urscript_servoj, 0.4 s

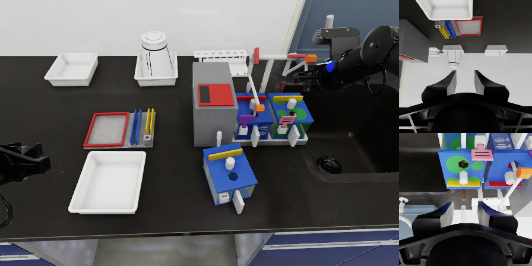R joints -2 99 -84 6 43 -8, 468 -313 247, 59 2 -81, -3 100 0, 36. L joints -4 41 -32 -1 28 1, 253 287 270, 84 -7 -54, 7 100 -3, 30. Camera 2 -3 604, 66 -3 -75, -2 -100 3
servoj([-0.0347, 1.7364, -1.4645, 0.1017, 0.7445, -0.1350]) # right
rq_move(147) # right
servoj([-0.0614, 0.7205, -0.5561, -0.0221, 0.4859, 0.0208]) # left
rq_move(165) # left

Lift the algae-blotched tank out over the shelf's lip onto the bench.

servoj([-0.0276, 1.8444, -1.1949, 0.0897, 0.5723, -0.1449]) # right
rq_move(146) # right
rq_move(164) # left
